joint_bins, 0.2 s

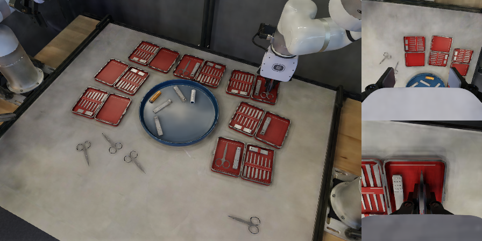R joints -9 16 -34 42 16 29 30, 300 -244 19, 0 1 -100, 9 -100 -1, 5. L joints 0 -37 -1 51 4 91 -2, 19 273 337, 8 9 -99, 99 7 8, 89. Camera -358 -215 703, 50 23 -83, 40 -91 -1

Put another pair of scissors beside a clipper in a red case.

127 129 129 128 129 127 127 51 128 128 128 128 128 128 128 255
